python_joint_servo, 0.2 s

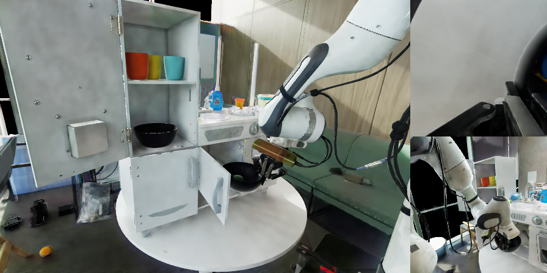R joints -1 -5 -20 -156 19 162 37, 423 -148 252, 22 5 -97, 95 23 23, 5. Camera 55 485 629, 71 -64 -29, -67 -75 3
arm.servo_j([-0.017, -0.089, -0.341, -2.719, 0.330, 2.830, 0.644])
arm.gripper.move(0.005)

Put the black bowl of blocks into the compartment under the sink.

arm.servo_j([-0.002, -0.039, -0.347, -2.667, 0.363, 2.814, 0.624])
arm.gripper.move(0.000)
